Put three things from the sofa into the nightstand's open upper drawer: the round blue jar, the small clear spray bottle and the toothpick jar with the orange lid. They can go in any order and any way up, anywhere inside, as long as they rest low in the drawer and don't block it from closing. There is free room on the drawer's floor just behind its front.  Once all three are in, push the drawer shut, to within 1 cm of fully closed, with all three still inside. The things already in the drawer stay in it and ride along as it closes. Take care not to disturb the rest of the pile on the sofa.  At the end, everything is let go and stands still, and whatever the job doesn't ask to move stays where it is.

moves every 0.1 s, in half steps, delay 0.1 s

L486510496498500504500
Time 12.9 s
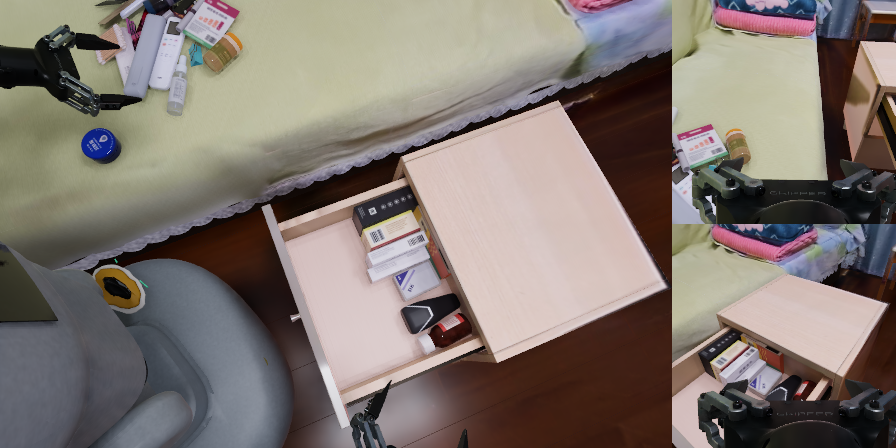C574 R531645236543557570585501447104e416607144 L425645355572559536544501410103e320606253

L472520492495500510500
L445540484491498518495e455440506
L428554480490498522495e445422510
L407572471485498529493
L399574470483496530495
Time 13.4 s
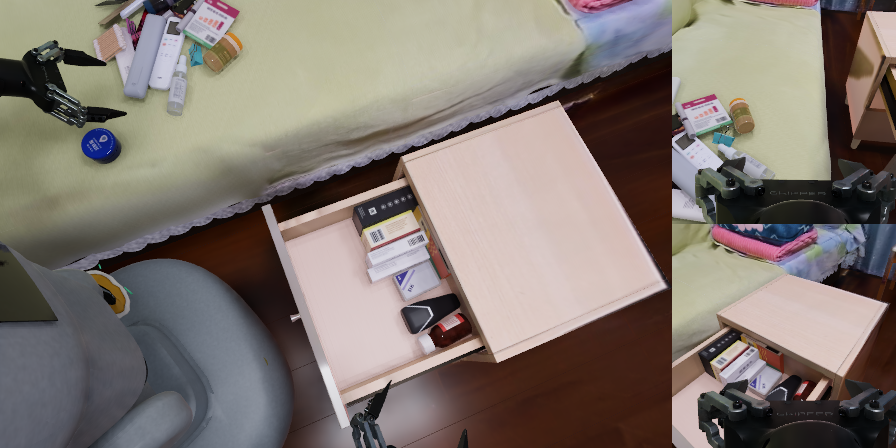C574 R531645236543557570585501447104e416607144 L411656351562571532545501411098e313596254

L396574470482496531493
L397574472482496531495e461428525
L408566475486498527494e462430532
L416562472487498524500
L441546477489498517500
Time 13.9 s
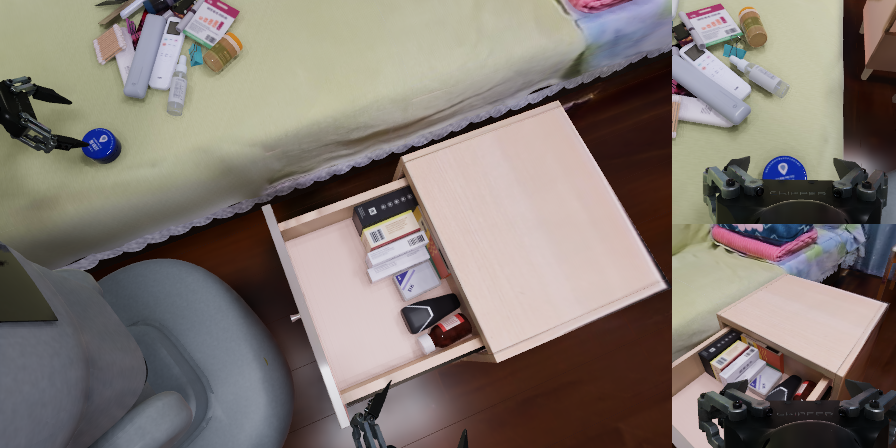C574 R531645236543557570585501447104e416607144 L390671345544587524547500412090e306583257

L460532487492498512500e484468524
L482516494497500505500e487476522
L490508495
L497502497
hold
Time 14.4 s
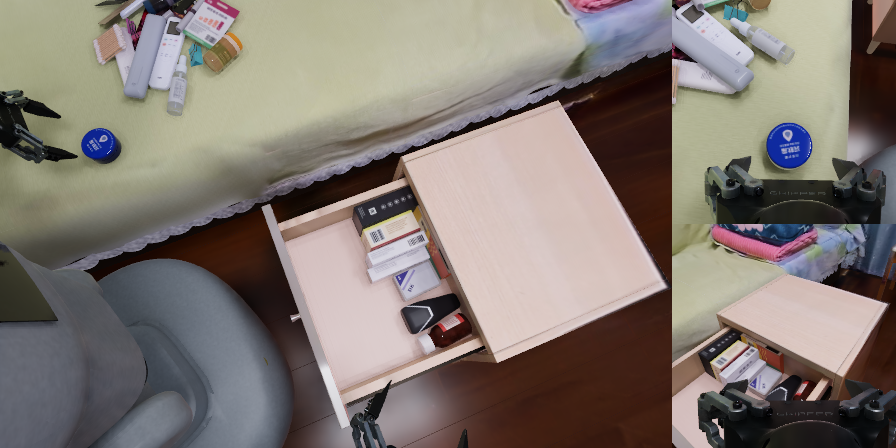C574 R531645236543557570585501447104e416607144 L384676343538590520548500412089e304578260

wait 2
L503520503
L508540506
L516558510
L523568512e497530555
L523558512e494520558
L515548506
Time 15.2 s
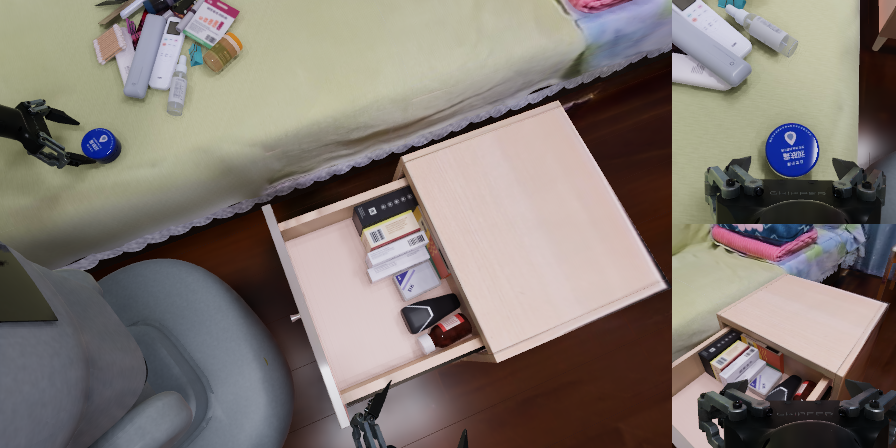C574 R531645236543557570585501447104e416607144 L387688346537590521548500412089e304584268

L511532504
L510522505
L507512505500500500460e493490532
L504506502501500502460e488480536
L497504497500502503460
